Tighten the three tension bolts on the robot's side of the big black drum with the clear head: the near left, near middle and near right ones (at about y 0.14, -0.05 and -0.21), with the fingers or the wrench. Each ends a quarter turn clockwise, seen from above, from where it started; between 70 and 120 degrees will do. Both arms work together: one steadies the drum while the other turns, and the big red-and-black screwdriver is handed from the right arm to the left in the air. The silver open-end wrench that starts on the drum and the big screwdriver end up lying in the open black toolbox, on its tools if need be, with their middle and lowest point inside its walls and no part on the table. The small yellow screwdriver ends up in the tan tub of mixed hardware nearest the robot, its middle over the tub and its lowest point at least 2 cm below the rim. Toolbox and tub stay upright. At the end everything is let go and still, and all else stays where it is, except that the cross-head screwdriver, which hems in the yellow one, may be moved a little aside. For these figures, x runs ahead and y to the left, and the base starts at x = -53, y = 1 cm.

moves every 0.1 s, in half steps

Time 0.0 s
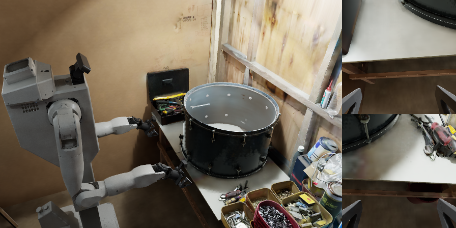C535 R527849571577559524539486409089e384823521 L468857704568562538538514409089e332823638 E500544

B502504502
R502500494 B504508502
R502498494 B506512501
B508515501
B509517501
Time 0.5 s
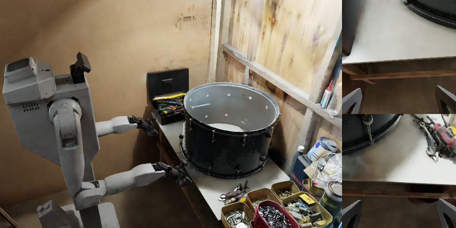C535 R527849573577559524539486409089e384823523 L469857707568562538538514409089e332823640 E500544

B510517501
B510517502
B510517502
B509517502
B509517501
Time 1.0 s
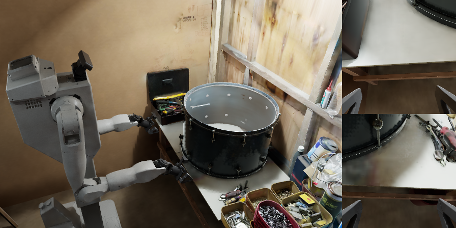C535 R528849580577559524539486409089e385823529 L469857713568562538538514409089e333823646 E500544

B509517501
B509517501
B510517501
B510517502
B510517502
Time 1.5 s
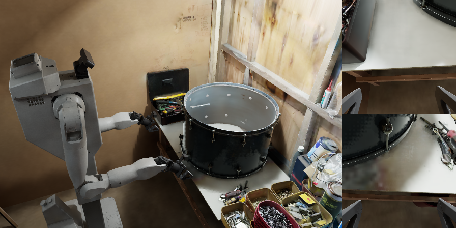C535 R529849587577559524539486409089e385823535 L469857719568562538539514409089e333823652 E500544

B509517502
B509517502
B509516501
B509516501
B510516501
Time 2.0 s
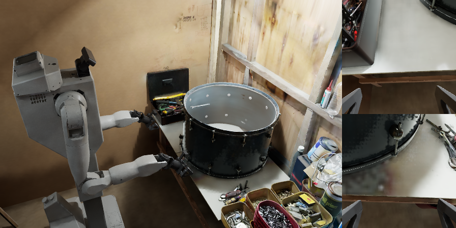C535 R529849593577559524540486409089e386823541 L469857726568562538539514409089e334823658 E500544

B510517501
B510517502
B509517502
B507513501
B505508501
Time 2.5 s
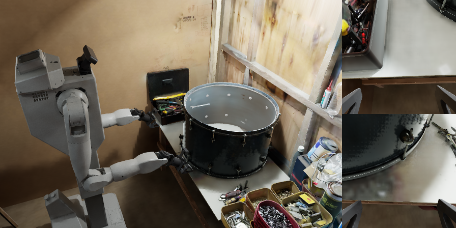C535 R530849599577559525540486409089e387823547 L469857731568562539539514409089e334823663 E500544

B503504500
hold
hold
hold
R496474505502498501460 L509472495498502499460
R494448508503496499460 L516446487496506498460
